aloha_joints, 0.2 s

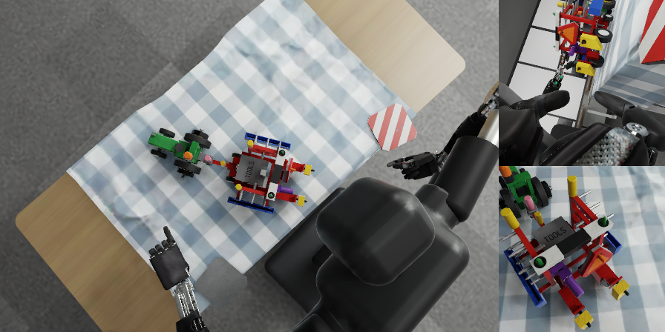R joints -30 -89 105 -107 -123 -30 43, 74 -271 42, 56 82 12, 24 -2 -97, 25, tips 17 27 145, -1 76 139, -2 40 81, -17 39 79, -33 39 78. L joints -17 70 -13 -104 -38 11 13, 383 325 143, 64 -29 -71, 56 -45 69, 41, tips 6 21 147, 21 85 138, 14 40 79, 28 40 75, 44 41 72. Camera 292 112 1104, 7 -7 -99, -70 -72 0
[-0.289, 1.228, -0.224, -1.814, -0.668, 0.184, 0.232, 0.43, 0.006, 0.021, 0.147, 0.021, 0.085, 0.138, 0.014, 0.040, 0.079, 0.028, 0.040, 0.075, 0.044, 0.041, 0.072, -0.520, -1.557, 1.828, -1.865, -2.143, -0.518, 0.758, 0.26, 0.017, 0.027, 0.145, -0.001, 0.076, 0.139, -0.002, 0.040, 0.081, -0.017, 0.039, 0.079, -0.033, 0.039, 0.078]

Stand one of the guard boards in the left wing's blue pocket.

[-0.289, 1.228, -0.224, -1.814, -0.668, 0.184, 0.232, 0.49, 0.006, 0.021, 0.147, 0.021, 0.084, 0.137, 0.014, 0.040, 0.079, 0.028, 0.040, 0.075, 0.044, 0.041, 0.072, -0.510, -1.550, 1.831, -1.816, -2.178, -0.468, 0.806, 0.33, 0.017, 0.027, 0.145, 0.000, 0.076, 0.139, -0.002, 0.040, 0.081, -0.017, 0.039, 0.079, -0.033, 0.039, 0.078]
